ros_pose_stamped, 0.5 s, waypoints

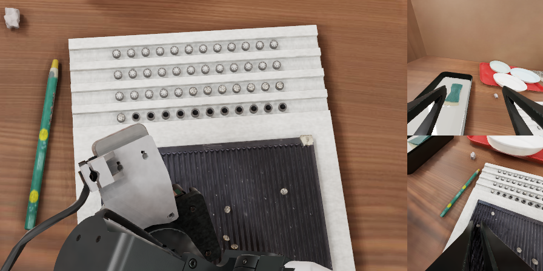R 176 31 43, 62 34 -71, 47 -88 -1, 14. L 243 265 178, 100 5 -9, 6 -99 11, 95. Camera 4 8 730, 33 -7 -94, 1 -100 7
right_pose: {position: {x: 0.1759, y: 0.0309, z: 0.0432}, orientation: {x: -0.898, y: -0.219, z: -0.368, w: 0.097}}
right_gripper: {position: 0.0141}
left_pose: {position: {x: 0.2433, y: 0.2650, z: 0.1777}, orientation: {x: 0.735, y: 0.059, z: 0.675, w: 0.023}}
left_gripper: {position: 0.0954}

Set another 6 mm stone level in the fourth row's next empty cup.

right_pose: {position: {x: 0.1777, y: 0.0315, z: 0.0391}, orientation: {x: -0.900, y: -0.225, z: -0.362, w: 0.094}}
right_gripper: {position: 0.0147}
left_pose: {position: {x: 0.2433, y: 0.2650, z: 0.1781}, orientation: {x: 0.734, y: 0.059, z: 0.676, w: 0.023}}
